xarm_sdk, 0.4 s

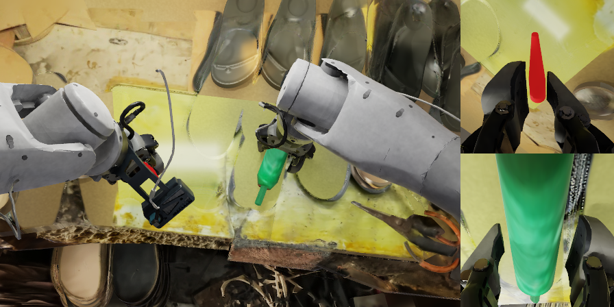R 489 -203 15, 5 4 -100, -38 -92 -5, 58. L 428 32 111, 17 -34 -92, -56 74 -38, 15. Camera 144 -15 870, 37 -11 -92, -3 -99 10
right.set_servo_cartesian([489.3, -202.8, 15.0, -176.9, -1.9, -22.5])
right.set_gripper_position(389)
left.set_servo_cartesian([427.5, 31.6, 110.7, -157.9, -3.6, -144.2])
left.set_gripper_position(100)

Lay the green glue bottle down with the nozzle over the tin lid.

right.set_servo_cartesian([489.1, -202.5, 13.6, -176.9, -1.9, -22.5])
left.set_servo_cartesian([427.5, 31.8, 110.5, -157.9, -3.6, -144.2])
left.set_gripper_position(0)
